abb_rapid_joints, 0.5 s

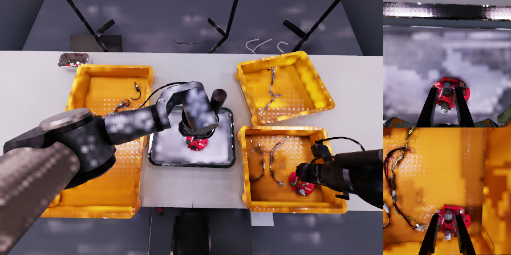R joints 4 -86 30 -113 -55 41 -43, 142 -423 33, 0 0 -100, -17 -99 0, 27. L joints -65 19 -61 -80 43 86 19, 297 -8 30, 0 1 -100, 1 -100 -1, 28. Camera 147 3 602, 29 1 -96, 2 -100 0
T_ROB_R: MoveAbsJ [3.9,-85.9,30.2,-112.7,-55.4,41.0,-43.0], vmax, fine, tool0;
T_ROB_R: g_MoveTo 27.1;
T_ROB_L: MoveAbsJ [-64.6,18.8,-60.8,-80.0,43.2,85.8,19.2], vmax, fine, tool0;
T_ROB_L: g_MoveTo 28.1;

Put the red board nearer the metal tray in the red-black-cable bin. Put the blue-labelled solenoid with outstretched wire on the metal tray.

T_ROB_R: MoveAbsJ [-7.5,-79.9,29.7,-127.0,-49.8,62.3,-31.3], vmax, fine, tool0;
T_ROB_R: g_MoveTo 28.4;
T_ROB_L: MoveAbsJ [-63.1,35.2,-57.5,-95.6,50.2,88.5,30.3], vmax, fine, tool0;
